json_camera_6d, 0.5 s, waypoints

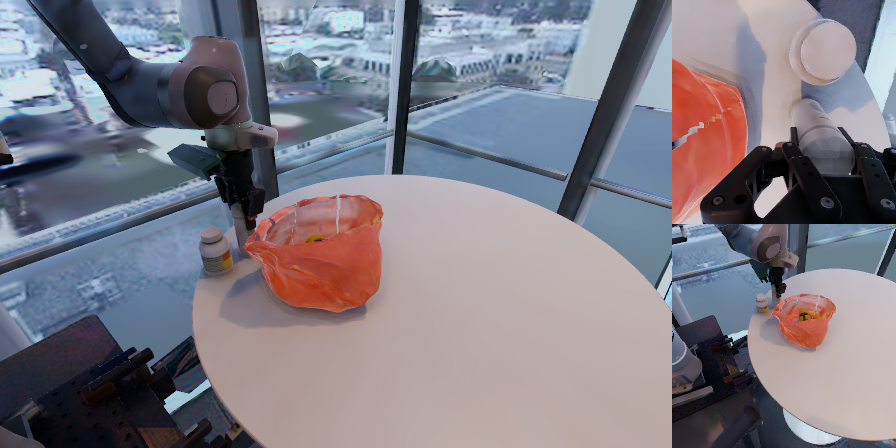R -197 -6 725, 0 86 51, -76 -33 56, 42. Camera 454, -2 -85 -53
{"arm": {"position": [-0.197, -0.006, 0.725], "rotation": [-0.653, 0.389, -0.649, -0.757, -0.330, 0.564], "gripper": 0.042}}

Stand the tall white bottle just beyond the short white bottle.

{"arm": {"position": [-0.197, -0.002, 0.730], "rotation": [-0.657, 0.404, -0.636, -0.754, -0.339, 0.563], "gripper": 0.003}}
